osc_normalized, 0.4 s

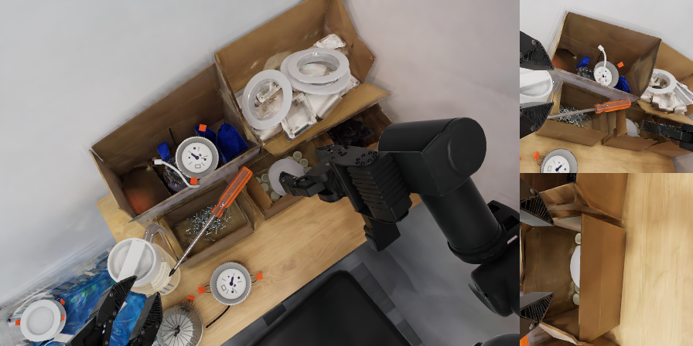R 377 -183 116, 53 -1 -85, 1 100 0, 77. L 340 157 243, 54 -59 -60, -83 -23 -51, 39. Camera 236 30 816, 24 -20 -95, -60 -80 1

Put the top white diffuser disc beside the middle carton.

[0.060, 0.034, -0.115, 0.003, 0.016, -0.015, -0.42, 0.000, 0.000, 0.000, 0.000, 0.000, 0.000, 0.26]
